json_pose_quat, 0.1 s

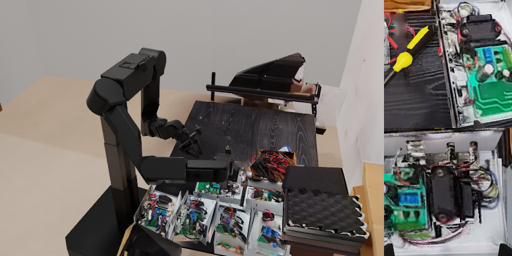R 618 -111 187, -7 46 -89, 99 13 -1, 69. L 453 -5 187, 74 -5 -67, 4 -99 13, 37. Base. Camera 933 -1242 1244, -32 76 -56, 92 38 0
{"right": {"position": [0.618, -0.111, 0.187], "rotation": [0.181, -0.640, -0.730, -0.154], "gripper": 0.069}, "left": {"position": [0.453, -0.005, 0.187], "rotation": [0.051, 0.912, 0.047, 0.405], "gripper": 0.037}, "base": [0.000, 0.000, 0.000]}

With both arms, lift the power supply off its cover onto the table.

{"right": {"position": [0.617, -0.114, 0.180], "rotation": [0.169, -0.630, -0.744, -0.145], "gripper": 0.070}, "left": {"position": [0.454, -0.005, 0.184], "rotation": [0.048, 0.911, 0.052, 0.405]}}
